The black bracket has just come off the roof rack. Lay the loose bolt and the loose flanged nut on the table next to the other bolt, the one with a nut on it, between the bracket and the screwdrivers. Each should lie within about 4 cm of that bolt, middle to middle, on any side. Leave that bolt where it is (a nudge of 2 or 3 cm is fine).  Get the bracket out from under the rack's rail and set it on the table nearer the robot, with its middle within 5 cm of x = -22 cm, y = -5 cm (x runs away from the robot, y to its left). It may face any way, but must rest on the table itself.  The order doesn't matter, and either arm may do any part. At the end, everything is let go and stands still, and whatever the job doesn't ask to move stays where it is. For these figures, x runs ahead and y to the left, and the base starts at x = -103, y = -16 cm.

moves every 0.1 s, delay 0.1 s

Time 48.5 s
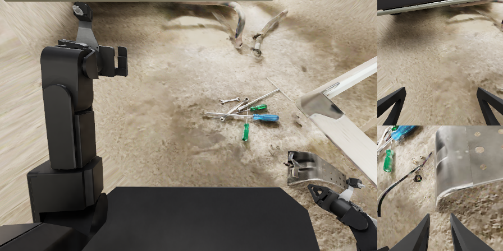C562 R619671277485571569586544473027e593597187 L444579348494555583599513499099e432603249

hold
hold
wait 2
R498511510500499501500
R495522520
R496519517
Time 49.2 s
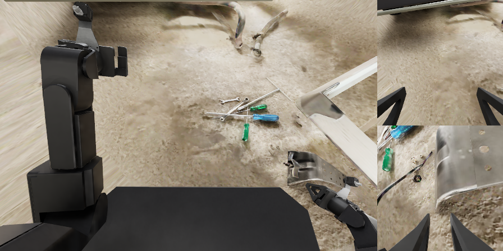C562 R618673280485571569586543474027e593598190 L444579348494555583599513499099e432603249

R494520515
R494526514
R494522511
R496512510
R500509502
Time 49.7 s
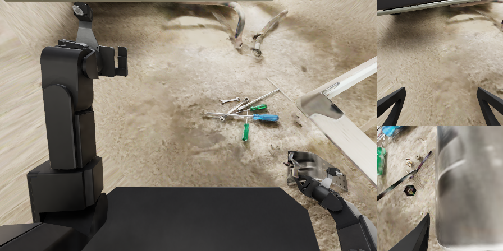C562 R615682289484571569586544474027e595601202 L444579348494555583599513499099e432603249

R500507500
R499503500
hold
hold
hold
R500501500499500500487
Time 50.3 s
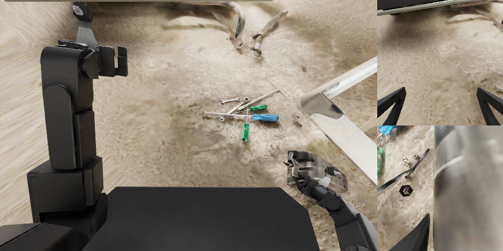C562 R615684289484571568586544474027e596601204 L444579348494555583599513499099e432603249

R500501500499500500487
R499500501500500500494
hold
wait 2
R499501499500500500493
R499500500500500500493
